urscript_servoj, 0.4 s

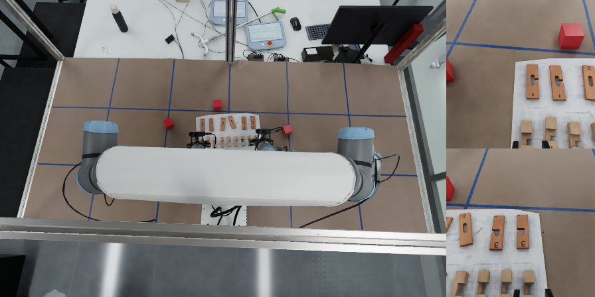R joints 11 -78 121 -83 63 78, 361 -194 135, 56 4 -83, 6 -100 -1, 29. L joints -8 -112 -119 -83 -62 -90, 335 160 130, 54 6 -84, 9 -100 -1, 28. Camera -181 -4 1635, 30 1 -95, 3 -100 -1
servoj([0.1943, -1.3563, 2.1164, -1.4438, 1.1075, 1.3561]) # right
rq_move(171) # right
servoj([-0.1419, -1.9589, -2.0797, -1.4560, -1.0742, -1.5728]) # left
rq_move(174) # left

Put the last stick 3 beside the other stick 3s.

servoj([0.1966, -1.3568, 2.1286, -1.4561, 1.1093, 1.3546]) # right
rq_move(173) # right
servoj([-0.1450, -1.9597, -2.0927, -1.4447, -1.0763, -1.5701]) # left
rq_move(173) # left
